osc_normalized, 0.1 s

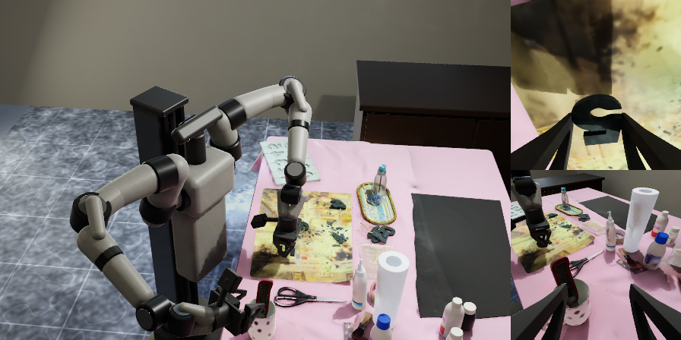R 421 -270 234, 18 95 -27, 98 -19 1, 57. L 277 107 44, -1 -1 -100, -33 95 -1, 44. Base. Camera 1006 -1073 1285, -48 67 -56, 81 58 0

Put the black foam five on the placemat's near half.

[0.000, 0.000, 0.000, 0.000, 0.000, 0.000, -0.28, 0.000, -0.003, -0.020, 0.004, -0.012, -0.014, 0.16, 0.000, 0.000, 0.000]
